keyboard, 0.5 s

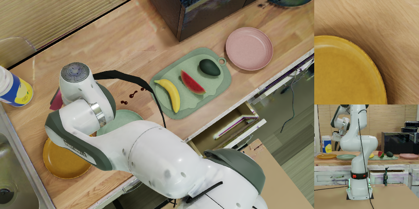R -275 916 170, -24 95 -21, 25 27 93, 35. Camera 991, 0 97 25, 100 0 0

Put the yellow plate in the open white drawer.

> a5 f34 s8 x1
